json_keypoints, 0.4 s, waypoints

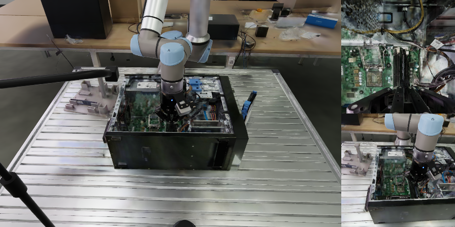R 465 20 62, 8 0 -100, -2 100 0, 3. Camera 1095 35 688, -75 -2 -67, -3 100 0
{"arm": {"points": [455.7, 19.1, 181.9, 465.6, 7.9, 62.2, 465.2, 31.3, 62.3]}}

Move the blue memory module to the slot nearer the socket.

{"arm": {"points": [457.7, 19.2, 180.2, 464.9, 9.5, 60.4, 464.6, 29.9, 60.5]}}
